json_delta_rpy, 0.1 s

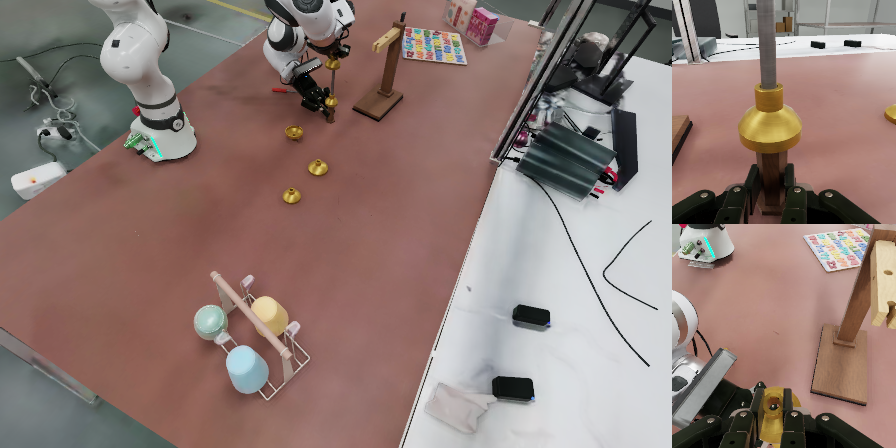R 376 -128 256, -11 70 -71, 99 14 0, 19. L 370 -119 33, 90 -29 -32, -30 -95 1, 25. Camera 848 -1136 859, -22 56 -80, 89 45 7

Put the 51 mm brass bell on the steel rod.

{"right": {"position": {"x": 0.0, "y": -0.1, "z": -1.4}, "grip": 0.00}, "left": {"grip": 0.00}}
